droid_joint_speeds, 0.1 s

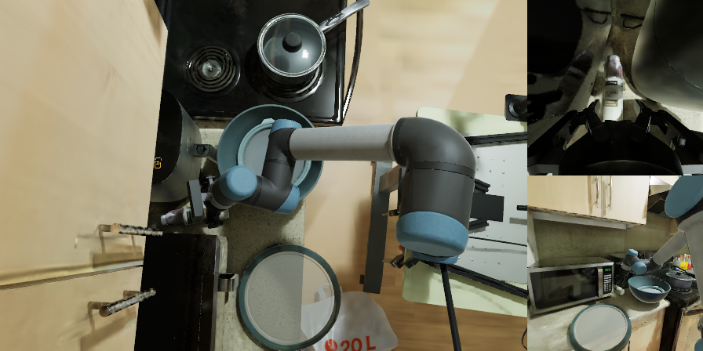R joints -185 -68 111 -155 -79 -20, 640 124 86, 38 16 -91, 30 -95 -4, 68. Camera 459 216 1325, 2 -16 -99, -99 -11 0

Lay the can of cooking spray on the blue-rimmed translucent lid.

[0.00, 0.02, -0.01, -0.01, 0.01, -0.01, 0.19]
